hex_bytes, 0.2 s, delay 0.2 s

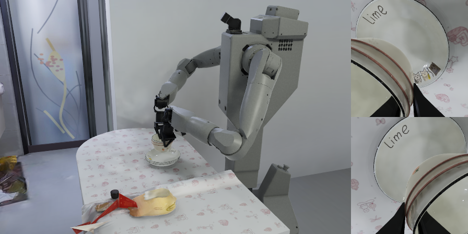R -91 771 1760, -2 95 -30, 20 -29 -94, 15. L -58 772 1656, -18 96 24, 33 28 -90, 14. Base. Head -14 57. Camera 906, 0 34 94, 100 0 0

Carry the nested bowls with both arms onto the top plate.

8047DB8667FC7EB7F8E7C80B81986781C7E3803EBA800800800800800
